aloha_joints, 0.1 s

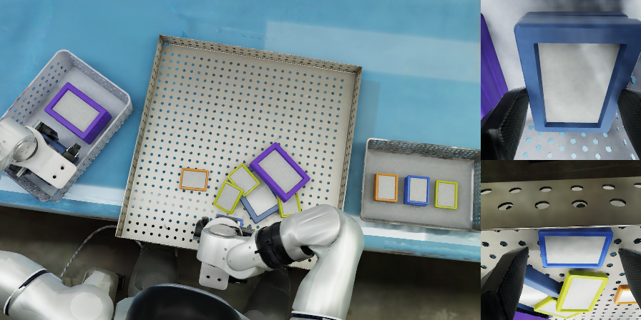R joints -91 -19 114 -28 -24 35 62, 185 2 16, 24 0 -97, -4 100 -1, 72. L joints -63 88 -93 26 6 -28 -45, 226 370 40, 5 13 -99, -93 38 0, 65. Camera 135 -35 966, 19 5 -98, 25 -97 0
[-1.102, 1.536, -1.618, 0.458, 0.102, -0.493, -0.790, 0.77, -1.591, -0.339, 1.983, -0.493, -0.418, 0.603, 1.087, 0.85]

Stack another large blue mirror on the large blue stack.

[-1.102, 1.535, -1.619, 0.459, 0.103, -0.492, -0.789, 0.63, -1.590, -0.341, 1.990, -0.495, -0.427, 0.607, 1.082, 0.81]
